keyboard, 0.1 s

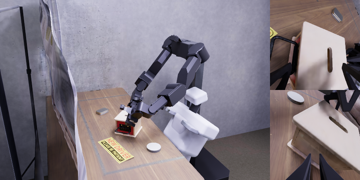R -7 763 1574, -12 45 -89, -88 -45 -11, 15. L -40 719 1439, -44 66 61, 25 -56 79, 98. Camera 841, 0 34 94, 100 0 0

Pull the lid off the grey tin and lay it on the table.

R> a12 f1 w14 i1 e3 l2 z10 L> d2 r17 w3 k1 e2 j2 x1
